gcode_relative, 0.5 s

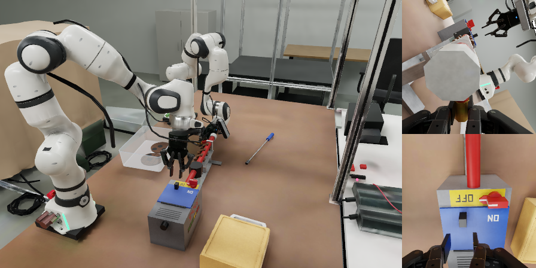R 347 -343 217, 1 -26 -97, 100 6 0, 38. L 273 119 94, -10 -99 -7, -41 -2 91, 21. Camera 767 -1175 890, -31 83 -47, 94 35 0

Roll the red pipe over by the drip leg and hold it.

T1 G91 G1 X0.0 Y0.0 Z0.0 A0.0 B0.0 C0.0 S37.9
T2 G91 G1 X-5.6 Y-0.2 Z23.6 A-1.2 B20.4 C-0.1 S0.3
